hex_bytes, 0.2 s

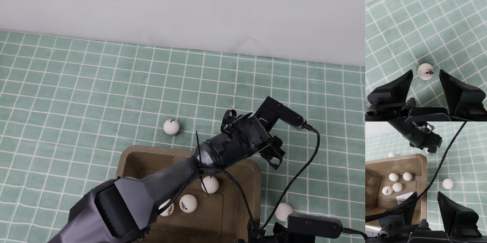R 157 638 39, -9 82 57, 98 18 -11, 45. L 174 714 252, 28 91 31, 79 -3 -61, 62. Camera 753, -1 93 38, 100 1 0

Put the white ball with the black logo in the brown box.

8228607CA83D7AB7277D87F28018527FA7F97FB781
